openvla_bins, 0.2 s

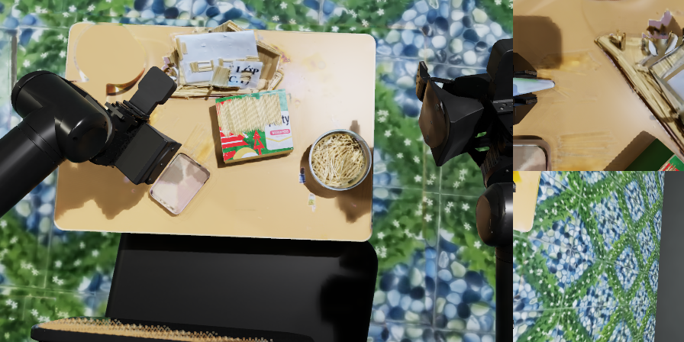R 308 -178 811, -9 -75 66, 99 -11 1, 105. L -212 -53 1001, 8 0 100, 79 60 -6, 20. Camera 1012, 0 -10 -100

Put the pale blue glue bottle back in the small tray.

128 128 128 128 128 128 255 131 129 109 127 128 128 0
